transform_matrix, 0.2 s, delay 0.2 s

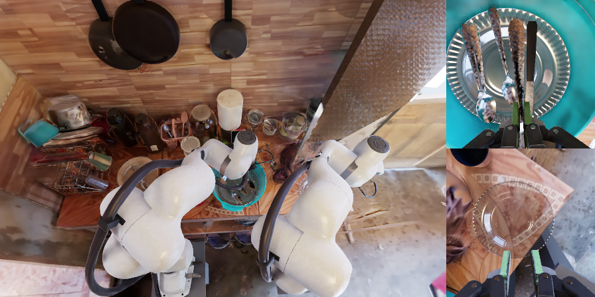R 272 -490 231, 5 -7 -100, -83 -56 0, 29. L 337 -61 184, 0 0 -100, 55 -84 0, 8. Camera -91 28 1210, 49 0 -87, -5 -100 -2
right matrix: 0.561 -0.826 0.046 0.272 -0.823 -0.563 -0.073 -0.490 0.086 0.003 -0.996 0.231; gripper: 0.029
left matrix: 0.837 0.547 -0.003 0.337 0.547 -0.837 -0.003 -0.061 -0.004 0.001 -1.000 0.184; gripper: 0.008

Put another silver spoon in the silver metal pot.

right matrix: 0.561 -0.826 0.045 0.272 -0.823 -0.563 -0.072 -0.490 0.085 0.003 -0.996 0.231
left matrix: 0.846 0.534 0.000 0.339 0.534 -0.846 -0.002 -0.048 -0.001 0.001 -1.000 0.186; gripper: 0.000
